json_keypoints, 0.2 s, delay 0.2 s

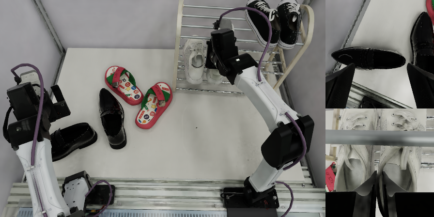R 458 -151 280, 83 3 -56, 0 -100 -6, 6. L 218 410 278, 70 32 -63, 41 -91 0, 87. Camera -170 26 975, 50 1 -86, 2 -100 0
{"right": {"points": [358.6, -155.3, 347.2, 458.2, -138.2, 281.0, 458.2, -164.2, 279.5]}, "left": {"points": [134.0, 371.3, 354.0, 240.6, 361.2, 277.9, 196.4, 458.2, 277.8]}}

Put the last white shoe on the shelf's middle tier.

{"right": {"points": [370.1, -160.6, 335.1, 465.6, -145.2, 263.4, 465.9, -165.2, 262.2]}, "left": {"points": [134.0, 371.2, 353.8, 240.6, 361.2, 277.7, 196.4, 458.2, 277.6]}}
